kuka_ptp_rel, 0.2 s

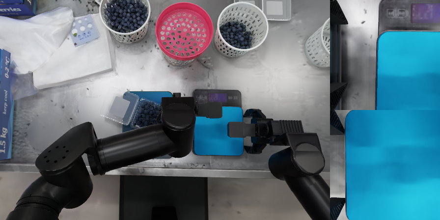R joints -1 -41 29 -102 46 29 74, 318 -292 15, 1 3 -100, 100 -1 1, 103. L joints -48 5 -84 -77 -12 71 -54, 371 -31 22, 0 -3 -100, -100 -1 0, 99. Camera 297 23 878, 11 -1 -99, 2 -100 2

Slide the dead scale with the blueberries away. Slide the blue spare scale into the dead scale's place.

R: PTP_REL {A1 0.74, A2 3.36, A3 1.26, A4 -2.03, A5 3.44, A6 6.90, A7 1.41}
L: PTP_REL {A1 -0.06, A2 4.05, A3 -0.21, A4 -3.88, A5 0.01, A6 0.16, A7 -0.64}
L: GRIP(97.8)
